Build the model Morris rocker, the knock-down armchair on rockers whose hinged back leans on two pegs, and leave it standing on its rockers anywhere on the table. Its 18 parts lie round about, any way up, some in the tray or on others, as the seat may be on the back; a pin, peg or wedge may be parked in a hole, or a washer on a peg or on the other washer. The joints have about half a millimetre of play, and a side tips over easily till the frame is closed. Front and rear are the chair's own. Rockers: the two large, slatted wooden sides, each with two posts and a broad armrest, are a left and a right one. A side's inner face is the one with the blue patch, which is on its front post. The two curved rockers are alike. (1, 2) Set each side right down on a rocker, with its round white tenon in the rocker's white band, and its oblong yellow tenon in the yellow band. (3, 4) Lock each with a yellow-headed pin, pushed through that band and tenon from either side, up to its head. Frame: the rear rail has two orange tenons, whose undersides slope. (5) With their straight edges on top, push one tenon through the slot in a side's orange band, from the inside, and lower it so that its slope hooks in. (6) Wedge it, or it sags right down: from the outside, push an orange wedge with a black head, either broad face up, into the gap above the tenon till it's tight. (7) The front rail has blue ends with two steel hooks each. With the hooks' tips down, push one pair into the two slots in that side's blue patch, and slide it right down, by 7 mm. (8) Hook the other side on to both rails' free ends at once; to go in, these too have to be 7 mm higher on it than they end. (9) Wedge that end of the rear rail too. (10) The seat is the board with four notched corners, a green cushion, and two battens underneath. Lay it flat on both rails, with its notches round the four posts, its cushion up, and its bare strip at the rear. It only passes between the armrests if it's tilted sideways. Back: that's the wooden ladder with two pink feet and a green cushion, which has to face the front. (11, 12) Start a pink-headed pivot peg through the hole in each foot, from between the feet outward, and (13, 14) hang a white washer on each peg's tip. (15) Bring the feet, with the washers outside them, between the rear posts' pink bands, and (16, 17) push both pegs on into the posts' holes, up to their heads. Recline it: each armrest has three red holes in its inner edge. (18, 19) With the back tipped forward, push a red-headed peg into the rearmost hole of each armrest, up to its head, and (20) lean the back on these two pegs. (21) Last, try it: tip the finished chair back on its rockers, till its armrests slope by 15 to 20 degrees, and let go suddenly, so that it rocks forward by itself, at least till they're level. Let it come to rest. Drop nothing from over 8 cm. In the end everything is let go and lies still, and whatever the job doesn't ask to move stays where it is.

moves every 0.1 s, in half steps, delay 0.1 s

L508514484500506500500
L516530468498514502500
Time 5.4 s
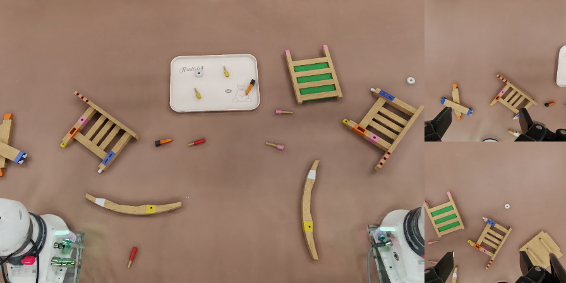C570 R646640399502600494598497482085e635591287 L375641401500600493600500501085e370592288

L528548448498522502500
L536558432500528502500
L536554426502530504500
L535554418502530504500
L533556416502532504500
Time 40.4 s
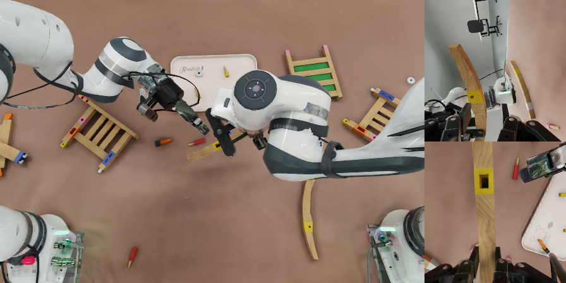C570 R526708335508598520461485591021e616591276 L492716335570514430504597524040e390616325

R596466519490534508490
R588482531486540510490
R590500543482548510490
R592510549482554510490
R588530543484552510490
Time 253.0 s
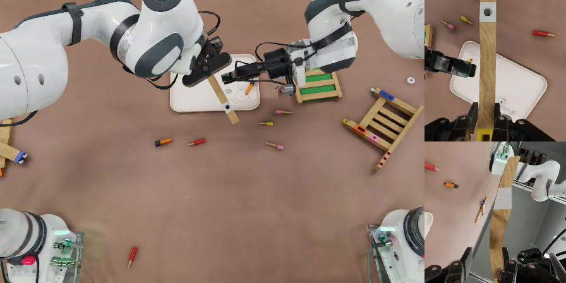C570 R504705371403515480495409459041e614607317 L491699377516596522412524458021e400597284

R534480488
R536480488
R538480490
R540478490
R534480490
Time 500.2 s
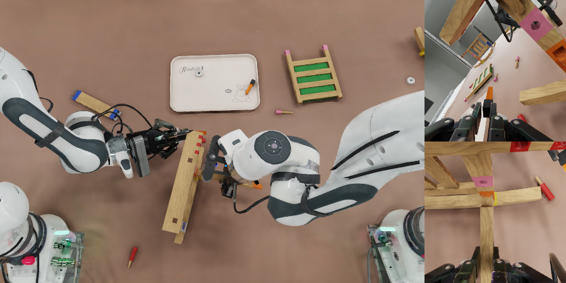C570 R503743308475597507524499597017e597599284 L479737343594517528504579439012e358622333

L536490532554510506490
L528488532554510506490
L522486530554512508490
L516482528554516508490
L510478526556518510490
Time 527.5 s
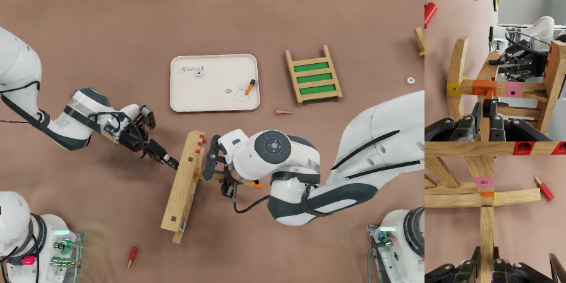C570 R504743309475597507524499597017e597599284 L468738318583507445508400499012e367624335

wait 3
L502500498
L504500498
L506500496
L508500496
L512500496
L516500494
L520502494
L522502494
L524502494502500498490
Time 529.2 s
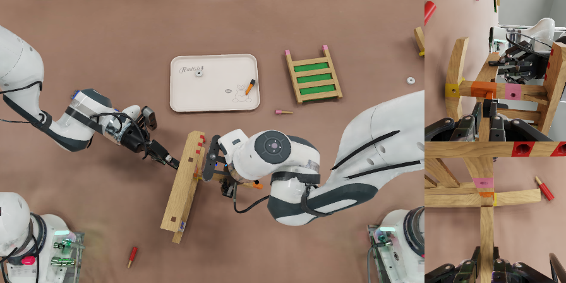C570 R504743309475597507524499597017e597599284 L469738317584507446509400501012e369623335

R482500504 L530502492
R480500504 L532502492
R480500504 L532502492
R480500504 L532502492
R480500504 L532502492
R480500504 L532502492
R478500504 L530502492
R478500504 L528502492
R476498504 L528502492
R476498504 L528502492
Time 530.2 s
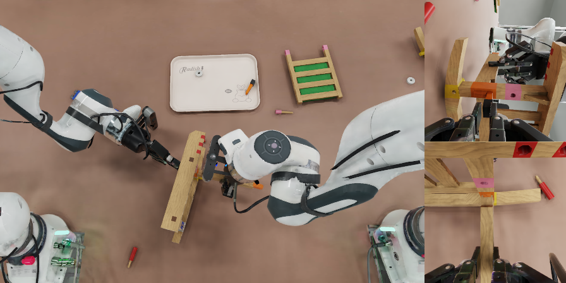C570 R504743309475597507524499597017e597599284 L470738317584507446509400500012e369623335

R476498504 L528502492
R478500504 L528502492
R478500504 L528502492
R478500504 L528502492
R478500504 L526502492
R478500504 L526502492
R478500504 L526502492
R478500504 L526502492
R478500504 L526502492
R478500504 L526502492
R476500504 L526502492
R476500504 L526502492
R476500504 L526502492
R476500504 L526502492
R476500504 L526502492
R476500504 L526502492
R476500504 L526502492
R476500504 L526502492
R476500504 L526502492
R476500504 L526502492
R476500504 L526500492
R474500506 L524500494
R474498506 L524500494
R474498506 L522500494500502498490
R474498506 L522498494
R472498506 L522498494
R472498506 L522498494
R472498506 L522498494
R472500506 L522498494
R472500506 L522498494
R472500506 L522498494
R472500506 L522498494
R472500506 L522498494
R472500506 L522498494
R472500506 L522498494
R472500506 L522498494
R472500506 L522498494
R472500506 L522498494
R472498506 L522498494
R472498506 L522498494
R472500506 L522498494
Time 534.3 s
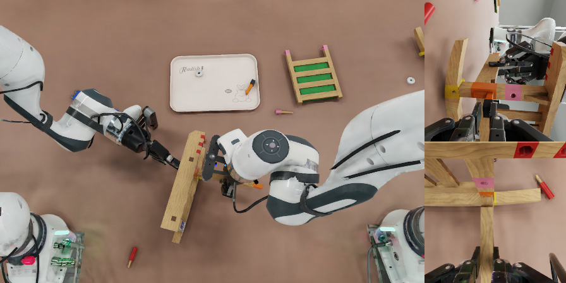C570 R504743309476597507524499597017e597599284 L470738317584508446509400499012e369623334

R472500506 L522498494
R472500506 L522498494
R472500506 L522498494
R472500506 L522498494
R472500506 L522498494
R472500506 L522498494
R472500506 L522498494
R472500506 L522498494
R472500506 L522498494
R472500506 L522498494
R472500506 L522498494
R472500506 L522498494500504500490
R472500506 L522498494
R470500506 L522498494
R470500506 L522498494
R470500506 L522498494
R470500506 L522498494
R470500506 L522498494
R470500506 L522498494
R470500506 L522498494
R470500506 L522498494
R470500506 L522498494
R470500506 L522498494
R470500506 L522498494
R470500506 L522498494
R470500506 L522498494
R470500506 L522498494
R470500506 L522498494
R470500506 L522498494
R470500506 L522498494
R470500506 L522498494
R470500506 L522498494
R470500506 L522498494
R470500506 L522498494
R470500506 L522498492
R470500506 L522498492
R470500506 L522498492
R470500506 L522498494
R470500506 L522498492
R470500506 L522498492
R470500506 L522498494
R470500506 L522498494
R470500506 L522498494
R470500506 L522498494
R470498506 L520498494498502500490
R470498506 L520498494
R470500506 L520498494
R470500506 L520498494
R470500506 L520498494
R470500506 L520498494
R470500506 L520498494
R470498506 L520498494
R470498506 L520498494
R470500506 L520498494
R470500506 L520498494
R470500506 L520498494
R470500506 L520498494
R470500506 L520498494
R470498506 L520498494
R470498506 L520498494
R484500502 L510498496
R500500500 L500500500
L500500500498502500514
L500500500498502500512
L500500500498502500512
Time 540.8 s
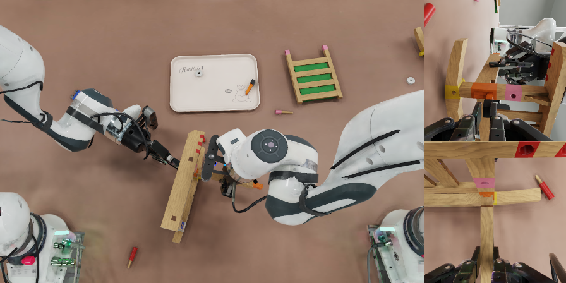C570 R503743309476597507524499597017e597599284 L470738317584508446509400499018e369623334

L500500500498502500507
R508506500
R510506498
R512506498
R512506500
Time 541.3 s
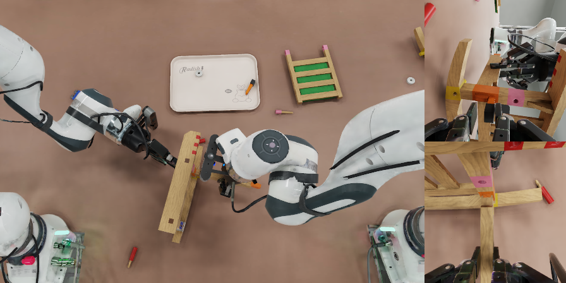C570 R502742309474596507524499597017e597599284 L470738317584508446509400500024e369623334

R510506500
R510504500
R510504500
R508504500 L498500506
R508502500 L496498508
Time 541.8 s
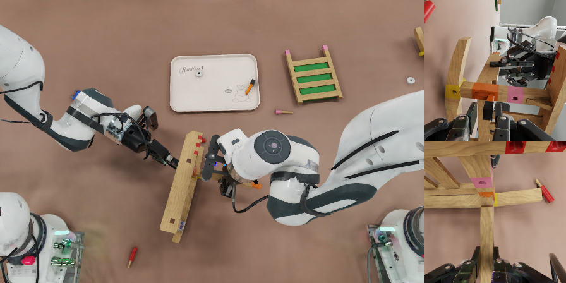C570 R503742309474596507524499597017e597599284 L470738317583508445510400500024e369623334

R506502500 L492494508
L488492510
L480486514
L474480518
L468474520
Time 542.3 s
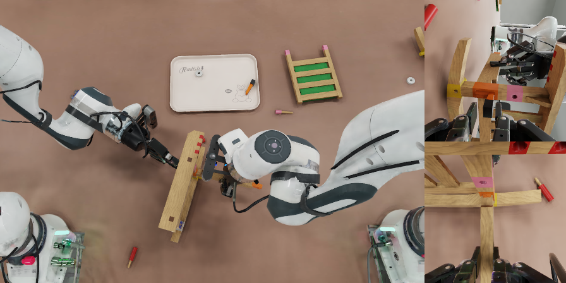C570 R503743309474596507524499597017e597599284 L469738318583509445510400499024e368623334

L466470520
L468468518
L470470514
L476474508
L476476506
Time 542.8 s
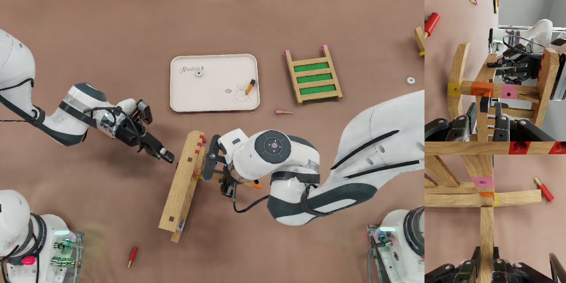C570 R503743309474596507524499597017e597599284 L465735322584507446509400500024e365622333

L476476504
L474476504
L470474506
L474478504
L478480502
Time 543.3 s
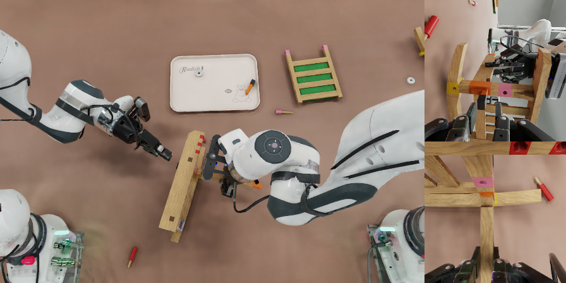C570 R503743309474596507524499597017e597599284 L463734323583507445509400500024e364621332

L482482498
L484484496
L484484496
L484486494
L488492494
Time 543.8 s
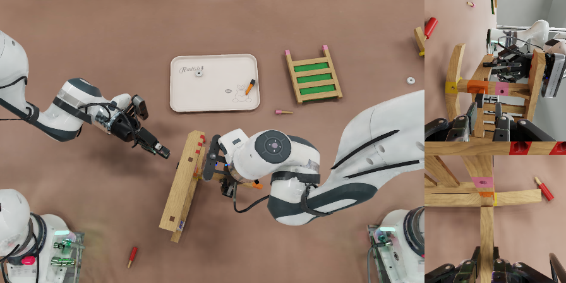C570 R503743309475596507524499597017e597599284 L462732324584507446508400500024e364619331

L492496492
L498498494
hold
L504502500
L506502502
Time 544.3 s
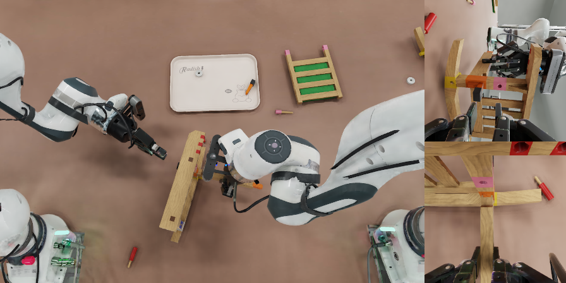C570 R504743309475597507524499597017e597599284 L460731323583508445509400500024e364617330

L506502502
L506502502
L506502502
L506502502
L506502502
L506502502
L506502502
L506502502
L504502504
L504502504
L504502506
L504502506
L504502506
L502502504
L502502504
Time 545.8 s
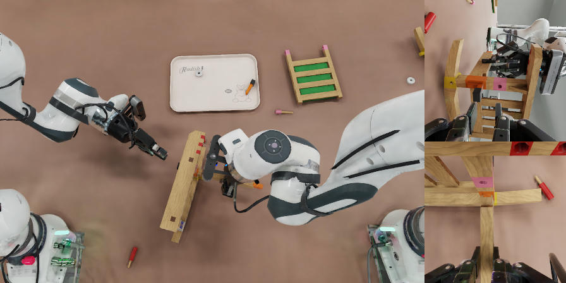C570 R504743309475597507524499597017e597599284 L461731323583507445509400500024e364618330

L500502502e500500500
L498500498e500498498
L496498496e500496496
L496498496e500496496
L496498496
L496498496
L496498496
L496498496
L496498496
L496498496
L496498496
L496498496
L496498496
L496498496
L496498498
L496498498
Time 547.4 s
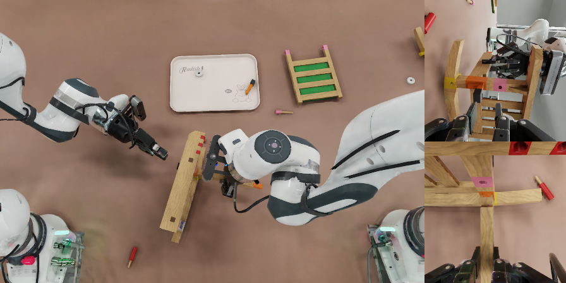C570 R504743309475597507524499597017e597599284 L461732323583507445509400500024e364618330

hold
hold
hold
hold
hold
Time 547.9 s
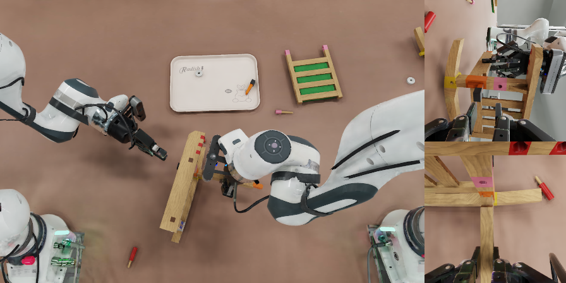C570 R504743309475597507524499597017e597599284 L461732322583508445509400500024e364618330

hold
hold
hold
hold
L504504498500502500475
L504506496500502500475
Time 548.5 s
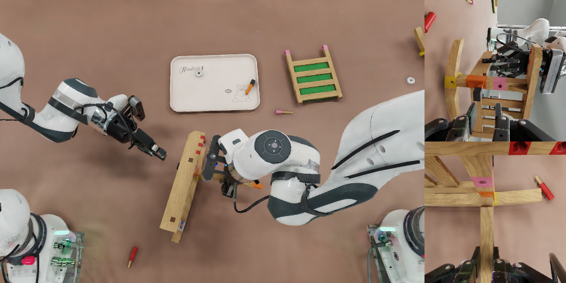C570 R504743309475597507524499597017e597599284 L460731322583508445509400500024e364617329

L508512490500502500476
L510516486500502500489
L514522482
L516526480
L520532478
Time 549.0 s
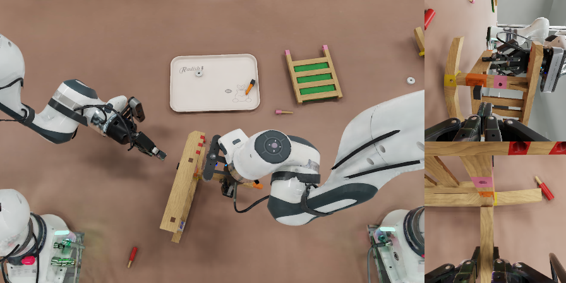C570 R504743309475597507524499597017e597599284 L460732321583508445509400500000e365617330

L524536478
L526536478
L526534478
L524530484
L524526486
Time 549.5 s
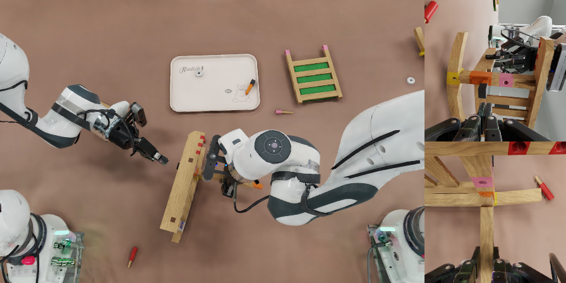C570 R504743309475597507524499597017e597599284 L462735318583508445509400500000e365619331

L526524488
L528522488
L530520488
L528518490
L528518492
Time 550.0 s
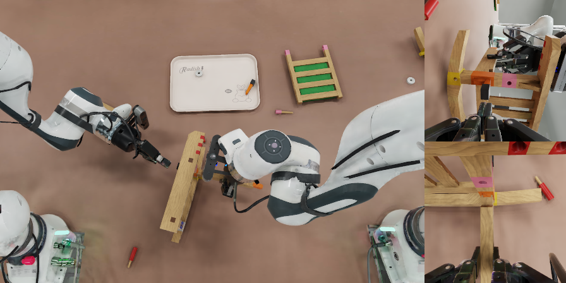C570 R504743309475597507524499597017e597599284 L463736317583508445509400500000e366620332

L524518494
L522518496
L520518496
L520516496
L518514498
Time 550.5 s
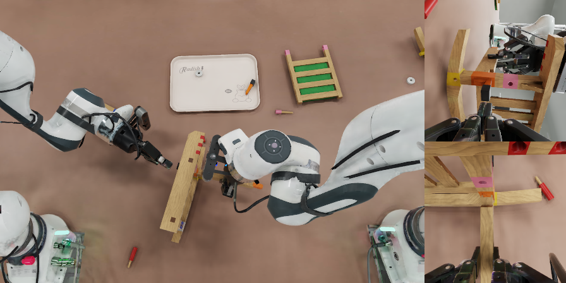C570 R504743309475597507524499597017e597599284 L465737316583508445510400500000e367621333

L514510502
L510506506
L504502506
L500500504
L496498502
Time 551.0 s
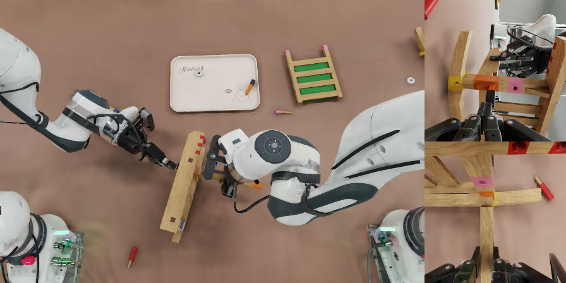C570 R504743309475597507524499597017e597599284 L467738316583507445509400500000e367623334

L496498500
L496498498
L496498498
L496498498
L496498498
L496498498
L496498498
L496498498
L496498498
L498498498
L500498496
L502498496500498500500
R498500500 L504498496
L504498494
R496500500 L508498494
R494500502 L510498494
R490500502 L514498492
R488500502 L516498492
R486500504 L518500492
R484500504 L518500492
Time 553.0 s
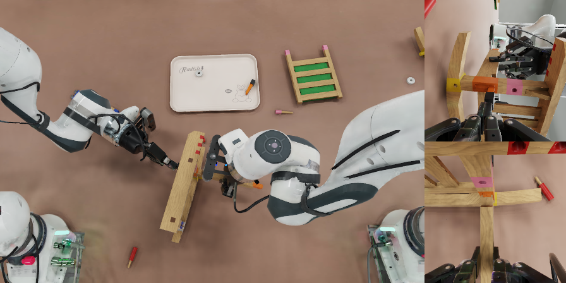C570 R504743309475597507524499597017e597599284 L468738316583507445509400500000e367623334

R484500504 L518500490
R482500504 L518500490
R482500504 L516500490
R482500504 L516500490
R482500504 L516500490
R482500504 L516500490
R482500504 L514500490
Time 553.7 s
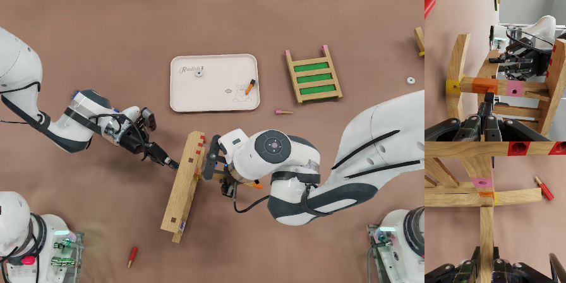C570 R504743309475597507524499597017e597599284 L469738316584508446509400500000e368623334

R482500504 L512500490
R480500504 L510500492
R480500504 L510498492
R480500504 L510498492
R480500504 L510498492
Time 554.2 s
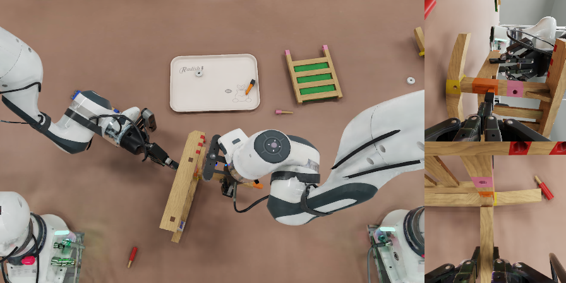C570 R504743309475597507524499597017e597599284 L469738316584508446509400500000e368623334

R480500504 L510498492
R480500504 L510498492
R480500504 L510498492
R480500504 L510498492
R480500504 L510498492
R482500502 L508498492
R486500502 L506498494500502502500
R490500502 L502496496
R494500500 L498496496500504506500
R496500500 L496496498500504506500
R498500498 L494496498500504508500
L486496502500504506500
L478496504498502506500
L472496504498502506500
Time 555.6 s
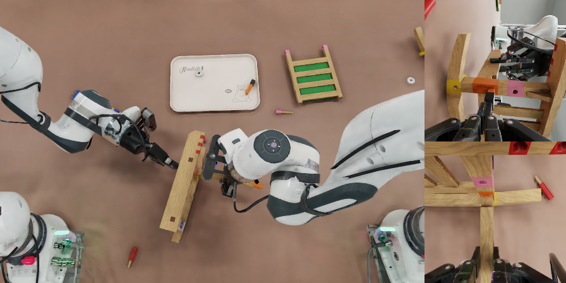C570 R504743309475597507524499597017e597599284 L469738316583509446510401498000e368622334

L474496504498502506500
L468496508496502506500
L464498510496502504500
L460498512496502504500
R502502498 L456498512496502504500
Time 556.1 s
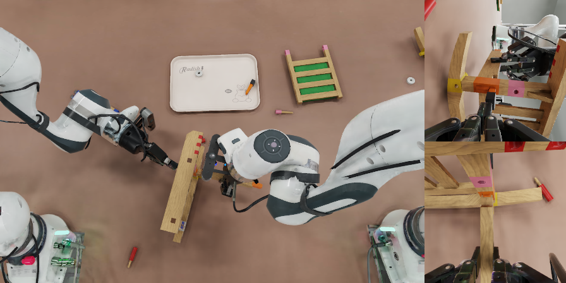C570 R503742309475597507524499597017e597599284 L468738316584510446511401498000e368621333

R502502498 L458496510496502504500
R502502498 L460492506496504502500
R502504498 L464492504496504502500
R502504498 L466490504496504502500
R504504498 L468490504496504502500
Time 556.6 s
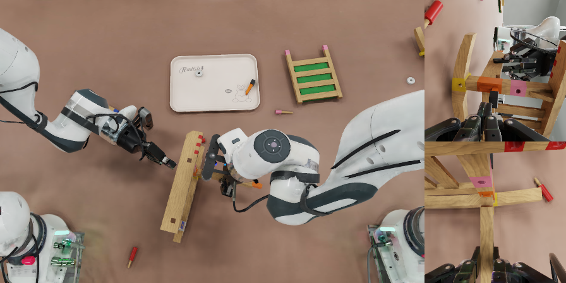C570 R503742309475596507524499597017e597599284 L467739317584511447512401497000e368621333

R504504498 L468490504496504502500
R504504498 L472490504494504502500
R504502498 L480492502
R504502498 L490496500
R504502498
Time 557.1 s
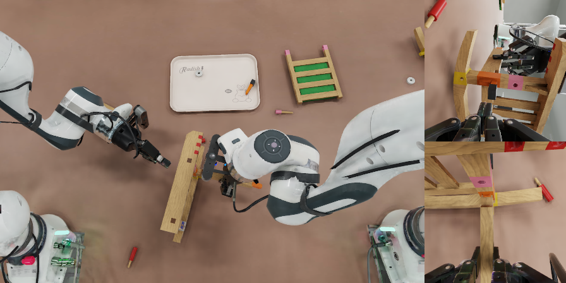C570 R503742309474596507524499597017e597599284 L462737317583511445513401499000e366620332

R504502498 L504500496
R504502498 L504502498
L504502498
L504502498
L504502500
L504502500
L504502500
L504502500
L504502500
L504502502
L502502504
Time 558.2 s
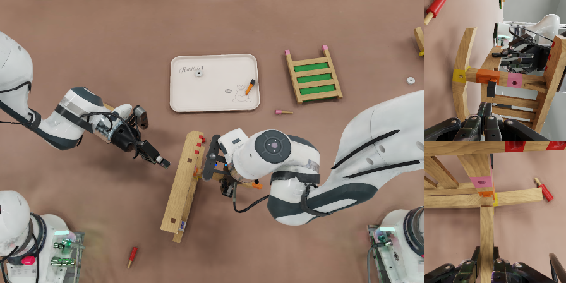C570 R503743309474596507524499597017e597599284 L462737317582511444513401500000e366620332

L502502504
L502502504
L502502504
L502502504
L502502504
L502502504
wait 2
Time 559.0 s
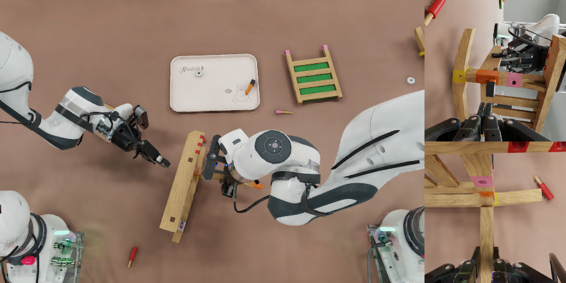C570 R504743309475596507524499597017e597599284 L462737317582511444513401499000e366619331

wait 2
L498504514502494506500
L494506528502490514500
L484506550502482526500
L478502568504476534500
L467498578504472540500
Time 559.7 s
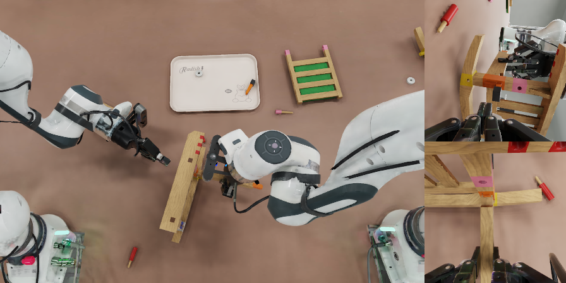C570 R504743309475596507524499597017e597599284 L462740322584518448522402501000e367617329

L457496578506468544500
L448496572504466546500
L440498564502466548500
L434498558500466546540
L432500556500464546540
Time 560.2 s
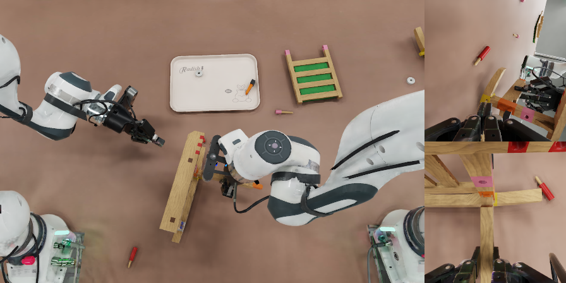C570 R504743309475596507524499597017e597599284 L455741338583542464547412506000e369607319

L430502552500464544540
L430502550500462544540
L430502548498462544540
L430502546496462544534
L428500544496462542522
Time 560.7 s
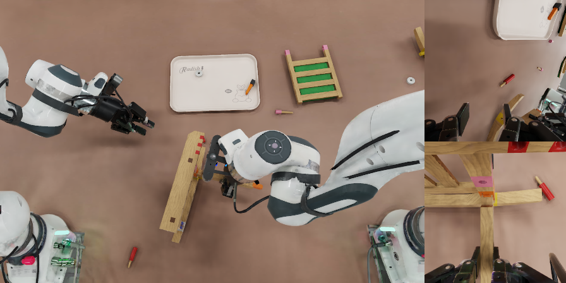C570 R504743309475596507524499597017e597599284 L444743351574564480567428520057e372600308

L426502544496462542511
L422504539496462542500
L420504537494464542500
L418504533492464540500
L416504533492464540500
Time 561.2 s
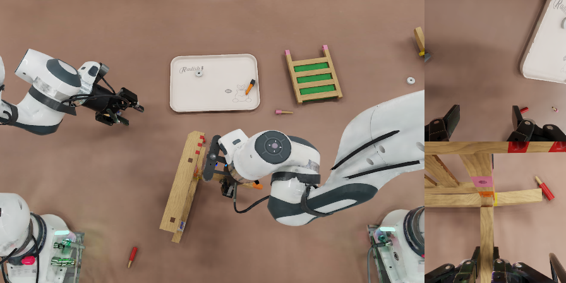C570 R504743309475596507524499597017e597599284 L433744362559580494575448540068e375596301

L414506531492462540500
L414506529492462540500
L414506525492462538500
L412506523492462538500
L410506521492462538500
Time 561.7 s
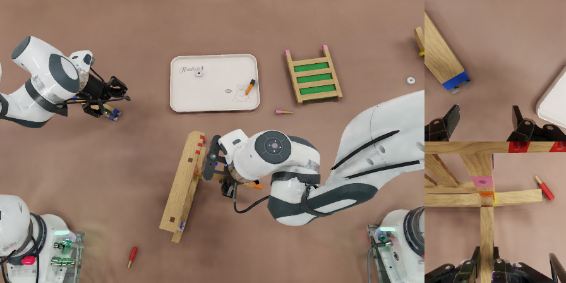C570 R504743309475597507524499597017e597599284 L420745371539592501573469560068e375596300

L408506519492462538500
L408506517492462536500
L414506513494464534500
L432504508496472526500
L444502506496476520500
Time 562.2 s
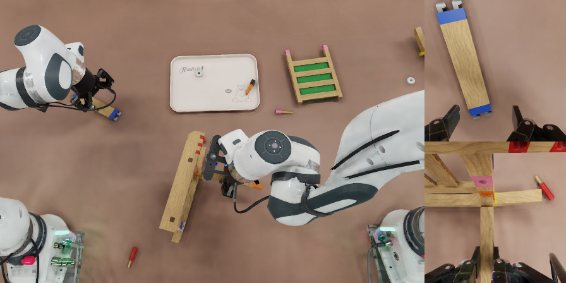C570 R504743309475597507524499597017e597599284 L405747376516599502563488577068e375596300

L452500504496478518500
L454500504494480516500
L456500502494484514500
L464502498494488512500
L466504496492490512500
